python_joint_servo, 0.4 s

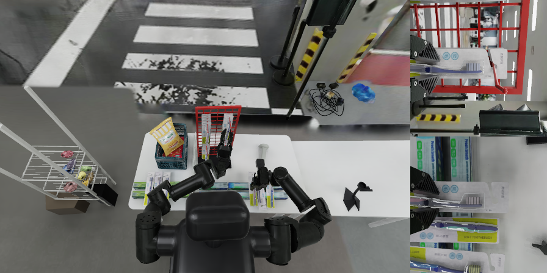R joints -29 -53 39 -95 -122 59 -66, 368 -297 105, 9 0 -100, -4 -100 0, 21. L joints -42 12 -62 -98 36 13 54, 602 -102 422, 98 -20 3, -20 -98 0, 21. Camera -89 33 1429, 54 0 -84, 1 -100 1
right.servo_j([-0.505, -0.934, 0.688, -1.657, -2.138, 1.027, -1.150])
right.gripper.move(0.021)
left.servo_j([-0.731, 0.202, -1.087, -1.712, 0.635, 0.232, 0.949])
left.gripper.move(0.021)

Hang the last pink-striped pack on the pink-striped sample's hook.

right.servo_j([-0.418, -1.020, 0.632, -1.851, -2.144, 0.925, -1.166])
right.gripper.move(0.014)
left.servo_j([-0.724, 0.216, -1.089, -1.754, 0.653, 0.265, 0.975])
left.gripper.move(0.037)
